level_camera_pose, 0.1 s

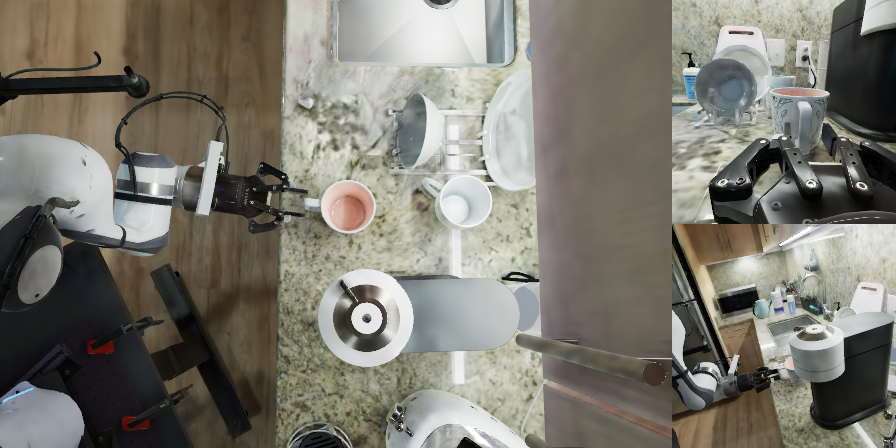R -60 1073 169, 99 -4 -15, -15 -1 -99, 41. Camera 1132, 1 99 12, 100 -1 0
R485768292599496485485499401041

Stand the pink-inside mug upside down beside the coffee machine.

R490770292599499484484500401034
